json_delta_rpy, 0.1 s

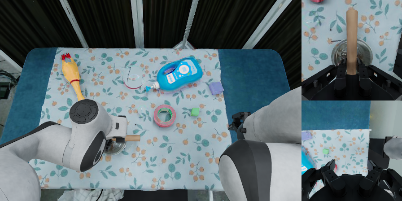R 329 -256 304, -1 -2 -100, -100 1 1, 85. L 374 153 95, -1 1 -100, -100 -2 1, 25. Camera 241 -16 844, 37 1 -93, 4 -100 0

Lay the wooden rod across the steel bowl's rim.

{"left": {"position": {"x": 0.1, "y": -0.1, "z": -1.8}, "grip": 0.00}}
